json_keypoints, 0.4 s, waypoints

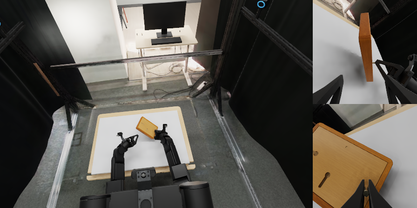R 574 -82 68, 82 42 -39, 17 -82 -54, 6. L 515 83 115, 74 -63 -24, -29 -61 74, 58. Camera -113 -51 1202, 65 -4 -76, -11 -99 -3
{"right": {"points": [475.6, -132.7, 114.9, 571.6, -71.3, 75.3, 575.9, -92.3, 61.4]}, "left": {"points": [426.6, 159.4, 143.4, 503.7, 59.4, 143.8, 526.0, 107.1, 85.8]}}

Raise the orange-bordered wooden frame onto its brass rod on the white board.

{"right": {"points": [474.9, -134.6, 111.9, 571.9, -75.8, 71.4, 575.2, -92.2, 60.4]}, "left": {"points": [444.5, 140.9, 135.0, 521.6, 40.9, 139.8, 542.2, 85.1, 77.4]}}
